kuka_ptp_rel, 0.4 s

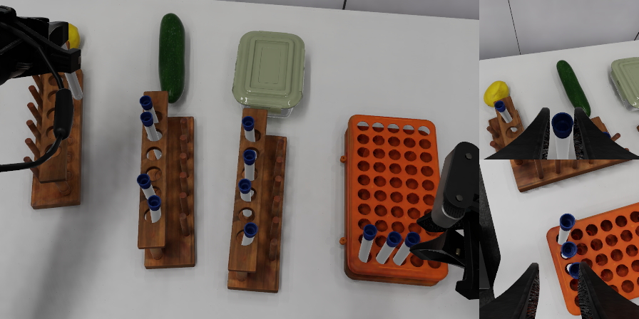R joints -8 83 -47 36 58 -95, 254 -208 161, 12 50 -86, 96 -28 -2, 24. L joints -10 81 -57 -18 13 17, 417 221 266, 80 -21 -57, -22 -97 5, 15. Camera 11 -25 739, 49 5 -87, 9 -100 0

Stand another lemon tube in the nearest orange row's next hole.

R: PTP_REL {A1 5.17, A2 -2.34, A3 -3.14, A4 -1.63, A5 3.05, A6 5.68}
R: GRIP(25.1)
L: PTP_REL {A1 -3.75, A2 -4.81, A3 0.79, A4 -8.36, A5 8.46, A6 12.45}
L: GRIP(0.0)
